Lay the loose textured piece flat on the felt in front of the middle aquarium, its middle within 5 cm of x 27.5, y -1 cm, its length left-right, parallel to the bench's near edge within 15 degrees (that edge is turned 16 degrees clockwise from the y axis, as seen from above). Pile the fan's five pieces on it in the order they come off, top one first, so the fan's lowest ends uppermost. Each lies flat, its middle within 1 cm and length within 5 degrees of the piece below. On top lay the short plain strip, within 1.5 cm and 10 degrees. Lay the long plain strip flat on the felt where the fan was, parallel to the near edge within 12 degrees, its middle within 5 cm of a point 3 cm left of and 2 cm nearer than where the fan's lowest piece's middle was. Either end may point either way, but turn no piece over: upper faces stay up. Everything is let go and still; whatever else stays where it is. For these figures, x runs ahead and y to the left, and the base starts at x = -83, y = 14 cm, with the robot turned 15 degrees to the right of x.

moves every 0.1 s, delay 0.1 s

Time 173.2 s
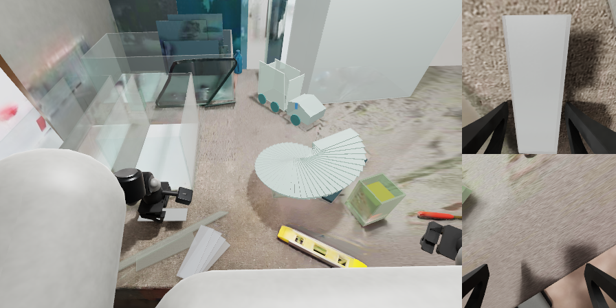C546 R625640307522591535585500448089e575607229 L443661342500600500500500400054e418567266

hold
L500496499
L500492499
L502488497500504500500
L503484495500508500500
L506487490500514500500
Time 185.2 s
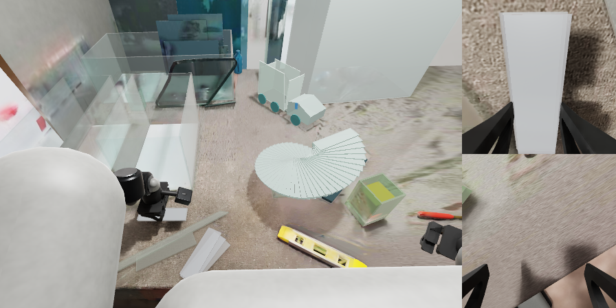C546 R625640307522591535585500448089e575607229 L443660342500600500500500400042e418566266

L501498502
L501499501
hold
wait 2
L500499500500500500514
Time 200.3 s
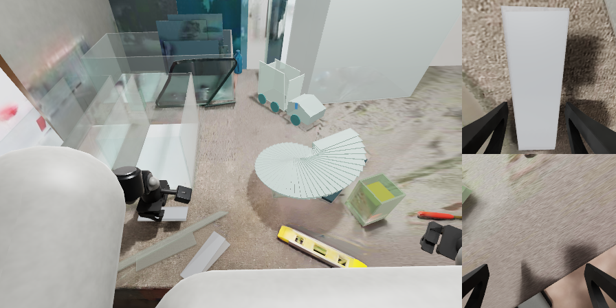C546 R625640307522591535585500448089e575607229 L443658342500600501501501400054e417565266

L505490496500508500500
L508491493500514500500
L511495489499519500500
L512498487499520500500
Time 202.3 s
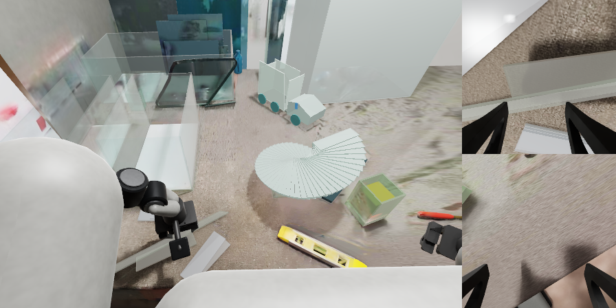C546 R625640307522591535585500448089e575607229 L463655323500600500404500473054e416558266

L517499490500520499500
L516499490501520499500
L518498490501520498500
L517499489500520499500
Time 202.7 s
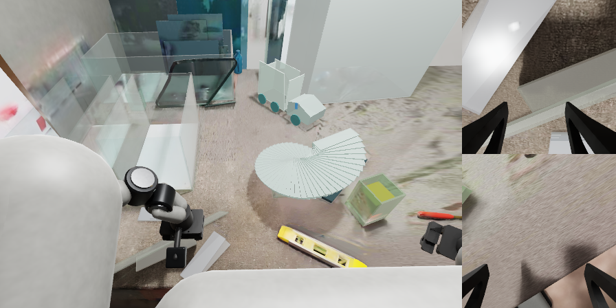C546 R625640307522591535585500448089e575607229 L468655319500600500400500501054e417559268

L517499489500520499500
L518498490500521498500
L518498490500521498500
L517500491500519499500
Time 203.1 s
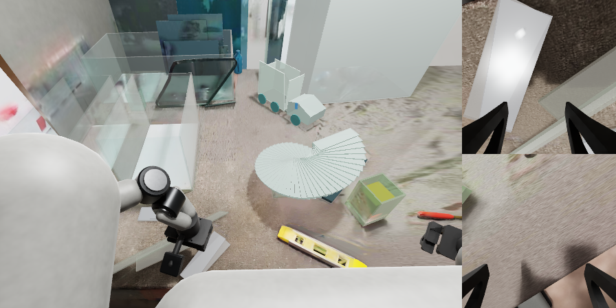C546 R625640307522591535585500448089e575607229 L473655315501600500405501530054e419562270

L516501491500516499500
L513501493500512499500
L509500495500507499500
L508502495500506499500
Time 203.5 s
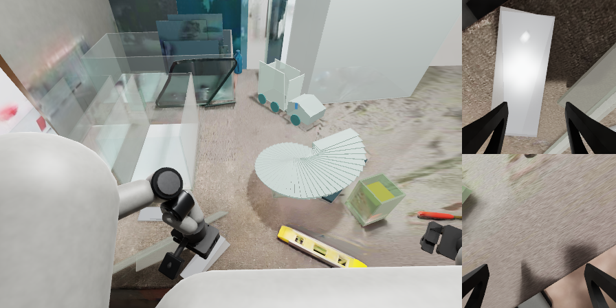C546 R625640307522591535585500448089e575607229 L477655313500600500412500548054e421564271

L508504494500507499500
L510505492499507498500
L509506493498504498500
L506506496
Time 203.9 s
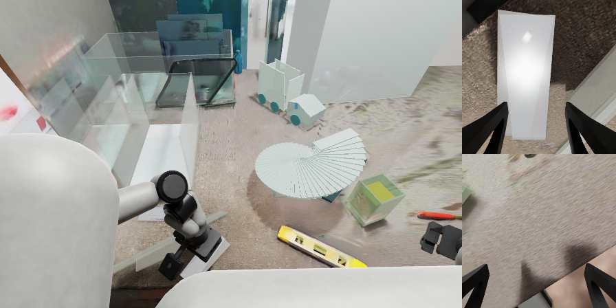C546 R625640307522591535585500448089e575607229 L478657312501600500416500555054e421566271

L505504497
L502503497
L502501497
L502501497
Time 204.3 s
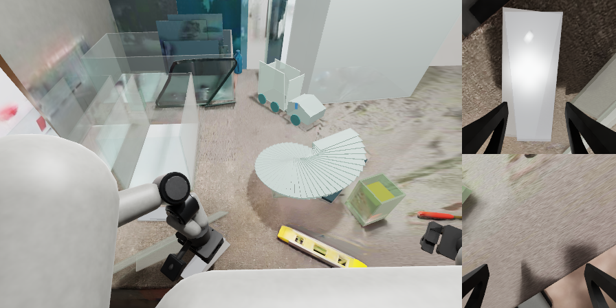C546 R625640307522591535585500448089e575607229 L479657312502600500417501555054e422567271

L502501497
L502501498
L502501498
hold
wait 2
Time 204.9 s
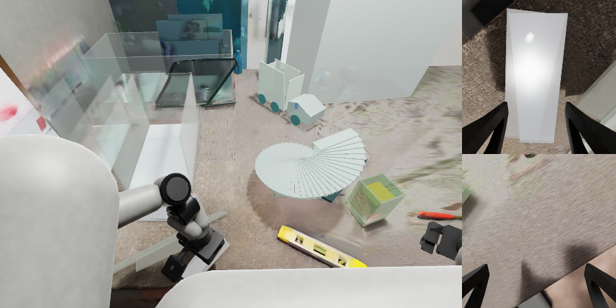C546 R625640307522591535585500448089e575607229 L480658311502600500417502555054e422568272

hold
L501502502
L501504504500501500500
L501503503
L501502502
L501504502
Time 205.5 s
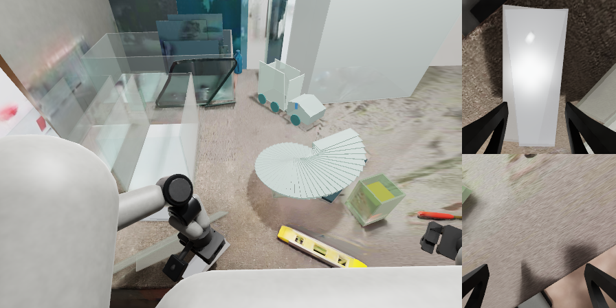C546 R625640307522591535585500448089e575607229 L480659312502600499417502556054e423569272

L500503501
L500501501
L500500501
L500501501
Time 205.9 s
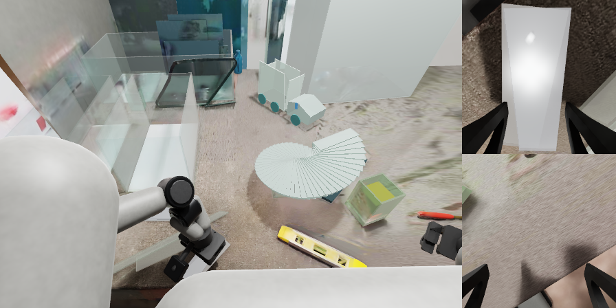C546 R625640307522591535585500448089e575607229 L480661312502600499417502556054e424570272

L500501501
L500501502
L500501502
L500500500
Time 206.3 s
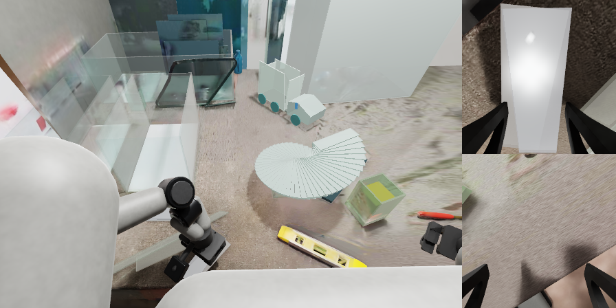C546 R625640307522591535585500448089e575607229 L481661312502600499418502557054e424570272

L500500500
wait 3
L499499501
hold
hold
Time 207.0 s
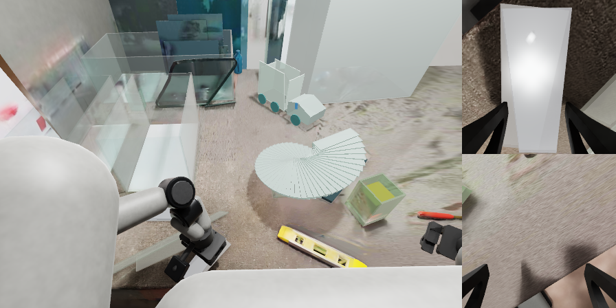C546 R625640307522591535585500448089e575607229 L481661312502600499418502557054e424570272

hold
hold
L500499500500500500474
L500499500500500500474
L500499501500501500485
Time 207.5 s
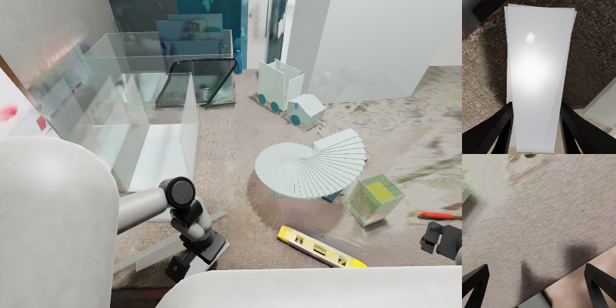C546 R625640307522591535585500448089e575607229 L481661312503600499417503556043e424570272

L499499501500501500486
L499499501500500500486
L499499501500500500486
L500496501
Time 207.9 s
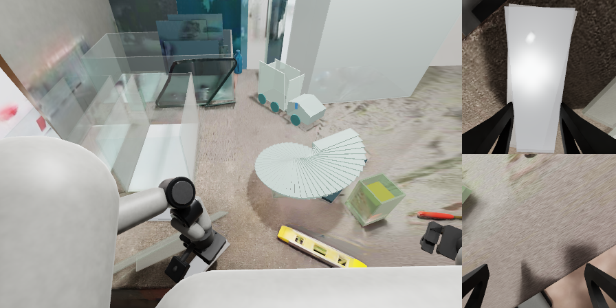C546 R625640307522591535585500448089e575607229 L481661312503600499418503557042e424570272

L499493501
L500488501
L498484502
L497483506501496500490
L494485507501492501490
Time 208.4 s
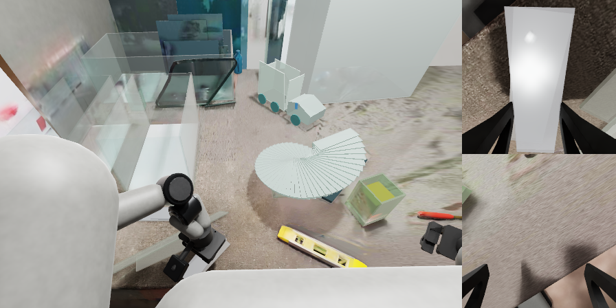C546 R625640307522591535585500448089e575607229 L481658311503600498417504555042e423568272

L490489510501486501490
L488490514501482500490
L486493515501480500490
L484495514501480501490
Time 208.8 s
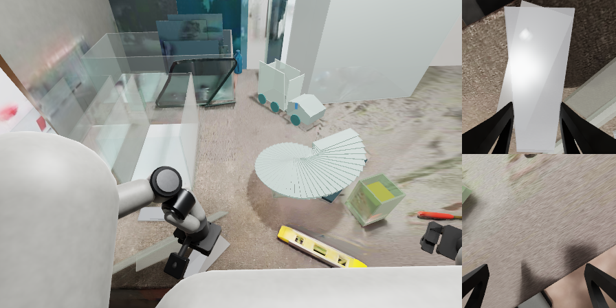C546 R625640307522591535585500448089e575607229 L478655314504600498407504537042e420564271

L484497513500480501490
L484497513500480501490
L485497513501479501490
L485498512500479501490
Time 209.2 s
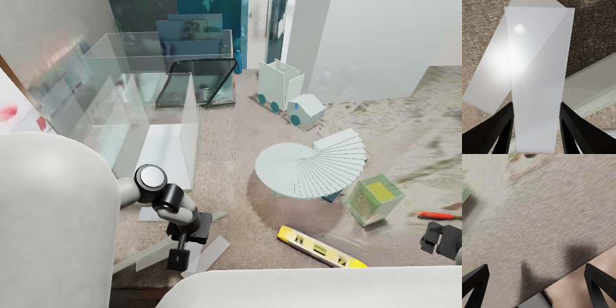C546 R625640307522591535585500448089e575607229 L473654319503600499400503509042e418560269

L485499511500480501490
L485499511500480501490
L485498510500480500490
L485498511500480500490
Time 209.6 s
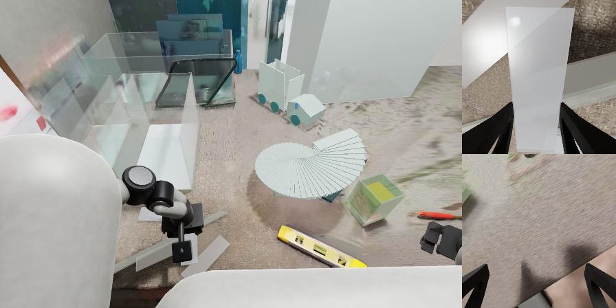C546 R625640307522591535585500448089e575607229 L468654323503600500402503480042e416558268

L485499511499480501490
L486499510499479501490
L486498511500479501490
L486498511500480501490
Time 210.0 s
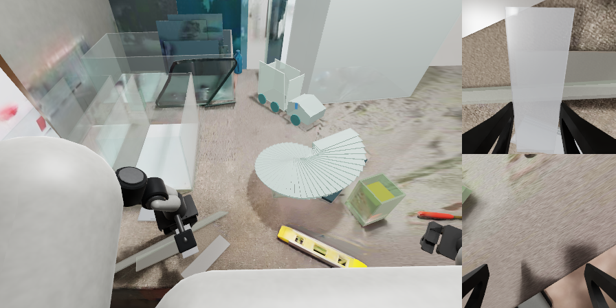C546 R625640307522591535585500448089e575607229 L462654327502600500412502453042e415557266

L486498511500480500490
L487498511500480500490
L485498510500480501490
L486498510500480500490
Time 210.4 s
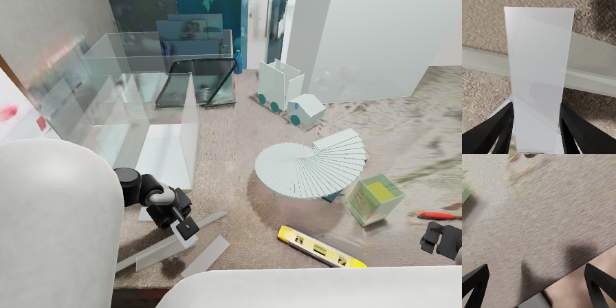C546 R625640307522591535585500448089e575607229 L457654331502600501429502430042e415557265

L486498511500480500490
L486498511500480501490
L486498511500480501490
L488499511500480500490
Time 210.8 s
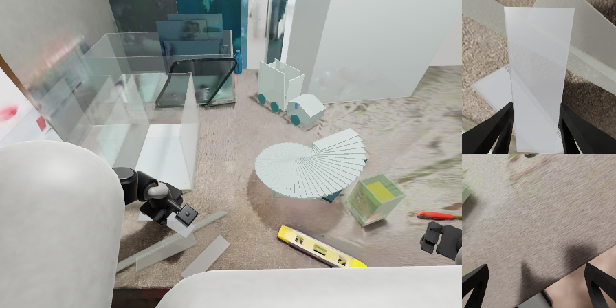C546 R625640307522591535585500448089e575607229 L451654335501600501452501412042e415557265

L489499511500480499490
L491499511500480499490
L491500511500481500490
L492501510500484500490
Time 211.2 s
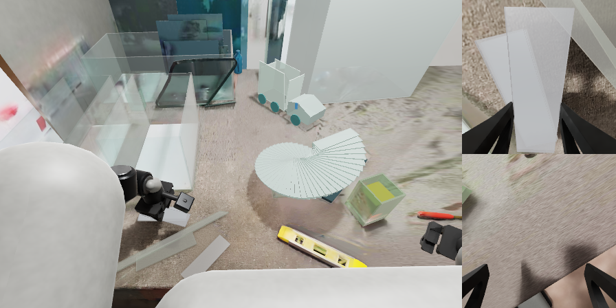C546 R625640307522591535585500448089e575607229 L445654339500600501479501402042e415559265

L495501507500487499490
L497502505500490499490
L498502506500493499490
L499503506500493499490
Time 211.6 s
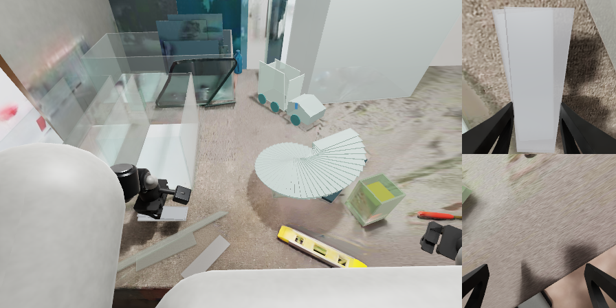C546 R625640307522591535585500448089e575607229 L442656341500600500495500400042e416561266

L500503504500495499490
L502503502
L502502502
L501501503
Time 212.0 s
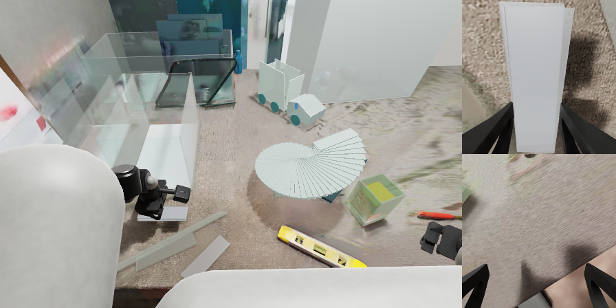C546 R625640307522591535585500448089e575607229 L442658341500600500501500400042e417563267

L501499504
L502498503
L502498503
L501498503
L501498503
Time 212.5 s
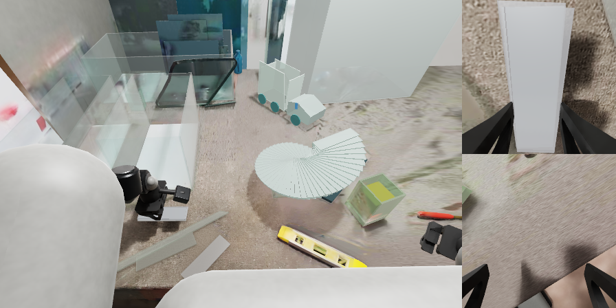C546 R625640307522591535585500448089e575607229 L442658342500600500501500400042e417564267

L501498501
L501499501
hold
L500499500500500500514
L500499500500500500513
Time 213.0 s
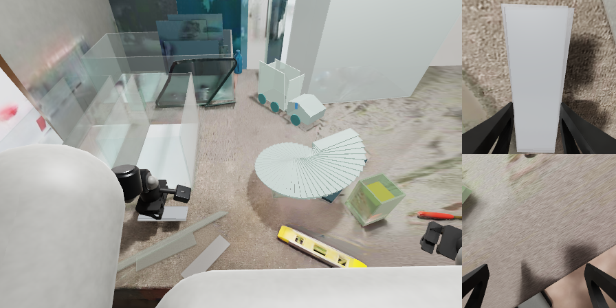C546 R625640307522591535585500448089e575607229 L442658342501600500501500400043e417564267

L500499500500500500510
hold
hold
hold
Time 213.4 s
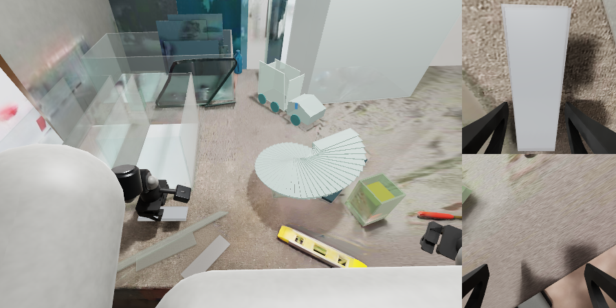C546 R625640307522591535585500448089e575607229 L442658342501600500501500400053e417563267

L500496500
L499493500
L502491498501505501500
L503490496501509501500
L507492492500515500500
L509495490500518501500
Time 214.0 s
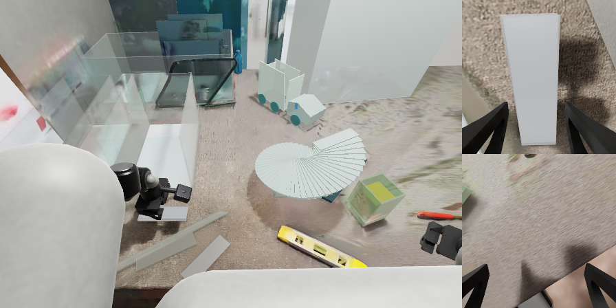C546 R625640307522591535585500448089e575607229 L444655341501600501492501400053e416561266

L510497489500520501500
L511498489500520501500
L509498489500520501500
L510498489500520500500
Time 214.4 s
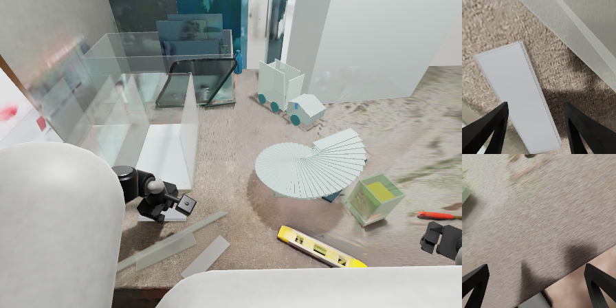C546 R625640307522591535585500448089e575607229 L449654337501600500465501406053e415558265

L510498489500520500500
L510499490500520501500
L511499490501520501500
L512498490501520500500
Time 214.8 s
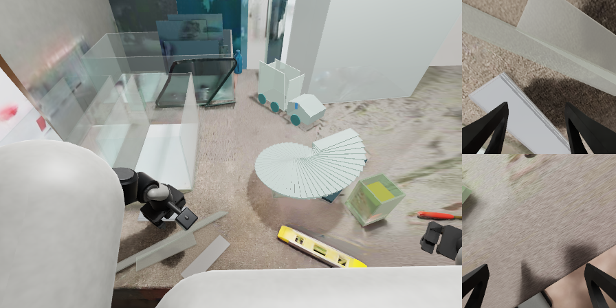C546 R625640307522591535585500448089e575607229 L453654333500600500440500420053e415557265

L512498490500520500500
L510498491500520500500
L512499490501520500500
L513499490501520500500
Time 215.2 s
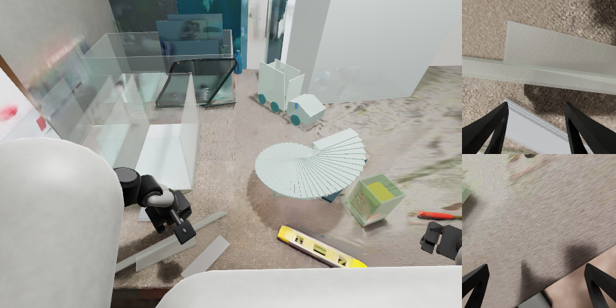C546 R625640307522591535585500448089e575607229 L457654329500600500420499440053e415556266

L515499489500520499500
L516498491500520499500
L515498491501520499500
L516499490501521499500
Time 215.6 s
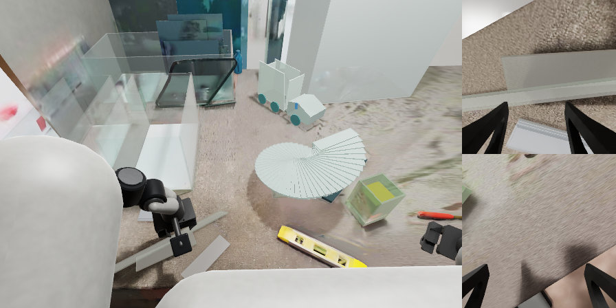C546 R625640307522591535585500448089e575607229 L462654324499600500406499465053e415557266

L515499490500521500500
L516498491500520499500
L516498491501520499500
L515498490501520499500
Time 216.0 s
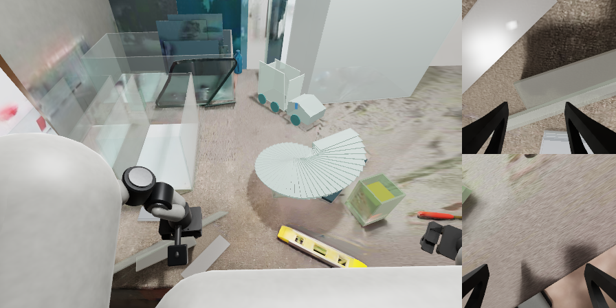C546 R625640307522591535585500448089e575607229 L467654320499600500400499493053e417558268

L516499489500520499500
L516498491500520499500
L516498491500521499500
L516498490500521499500
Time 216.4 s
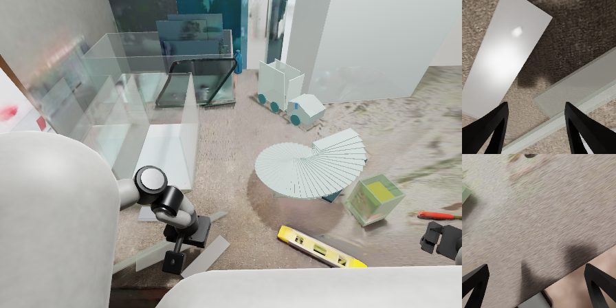C546 R625640307522591535585500448089e575607229 L472655316499600500402500522053e418560270

L516499489500520500500
L516499489500520499500
L515501490500520499500
L513502492500517499500
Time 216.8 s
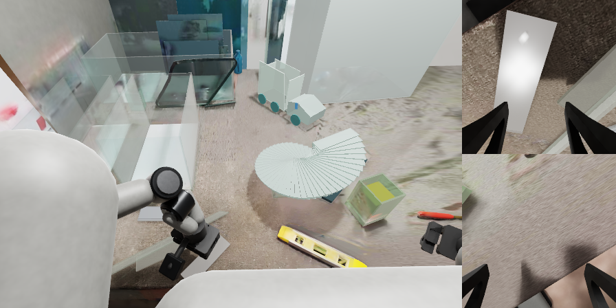C546 R625640307522591535585500448089e575607229 L477655313499600500413499549053e420563272

L512503491500513499500
L509504492500509499500
L507506492499506499500
L506506493499506500500
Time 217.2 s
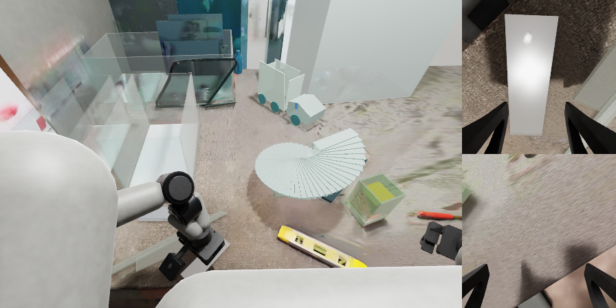C546 R625640307522591535585500448089e575607229 L480656311500600501422499562053e422566272

L506505494499505500500
L504506495499503499500
L502507497
L500505497e502498502
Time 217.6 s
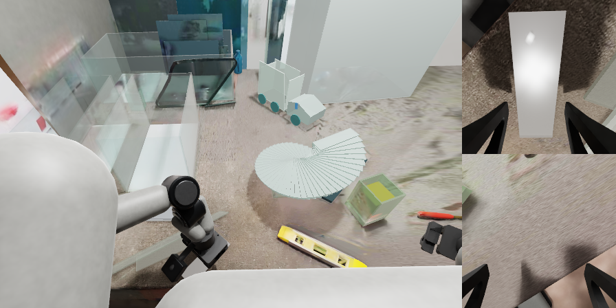C546 R625640307522591535585500448089e575607229 L482658310500600501425500566053e423568273

L501503497e501497503
hold
L501499502
L501499502
